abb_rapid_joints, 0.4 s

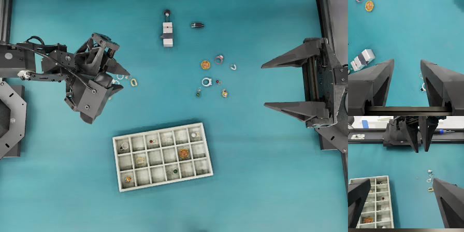R joints -2 -54 71 -1 -12 1, 4 -181 274, 1 100 -9, 100 -1 0, 64. L joints 8 -17 41 0 28 49, 55 101 166, 9 -61 -79, -74 49 -46, 28. Camera -152 -8 794, 20 0 -98, -2 -100 0
T_ROB_R: MoveAbsJ [-2.1,-54.2,70.7,-1.3,-11.7,1.2], vmax, fine, tool0;
T_ROB_R: g_MoveTo 63.8;
T_ROB_L: MoveAbsJ [8.4,-16.9,41.2,-0.2,28.0,48.6], vmax, fine, tool0;
T_ROB_L: g_MoveTo 27.7;

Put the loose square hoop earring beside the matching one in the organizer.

T_ROB_L: MoveAbsJ [11.0,-6.9,32.5,0.0,39.4,61.3], vmax, fine, tool0;
T_ROB_L: g_MoveTo 26.3;
